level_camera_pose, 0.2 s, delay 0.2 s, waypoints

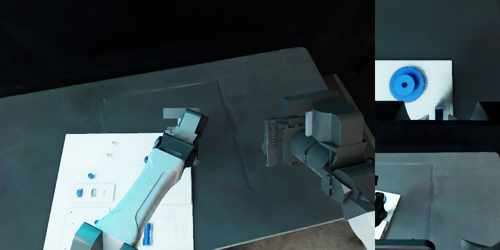R 215 576 242, -16 69 71, 98 1 21, 73. L -7 758 276, 0 88 47, 100 0 1, 29. Camera 794, 1 89 45, 100 -1 0
R554644311484569571598501521073 L498690319500588547600500501029

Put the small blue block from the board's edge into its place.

L498691320500588548600499501030
